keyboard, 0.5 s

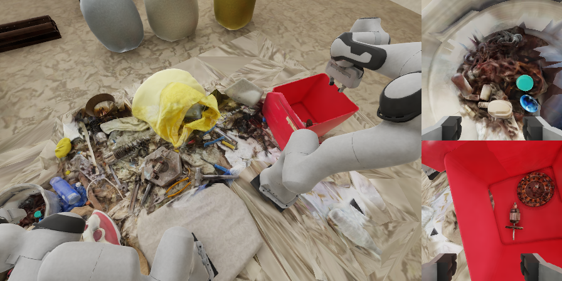R 638 648 627, 7 94 -33, -10 34 94, 60. L -926 874 -15, -22 97 3, 73 15 67, 54. Camera 1051, 0 90 44, 100 0 0

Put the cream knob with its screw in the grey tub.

L> r48 s3
